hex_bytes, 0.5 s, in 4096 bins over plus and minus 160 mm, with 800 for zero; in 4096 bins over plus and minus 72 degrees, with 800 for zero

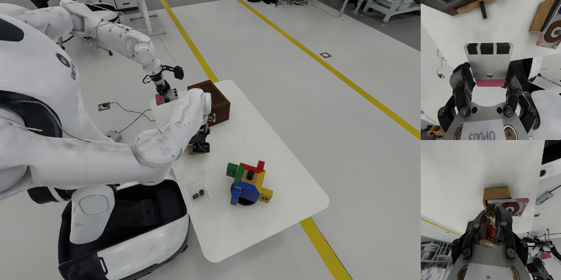R -50 736 588, 0 100 10, -100 0 0, 21. L -222 664 811, 20 98 5, 24 0 -97, 73. Camera 865, 0 78 62, 100 0 0

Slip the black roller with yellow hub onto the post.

77C8438928028027D3DE1800800800800800800732
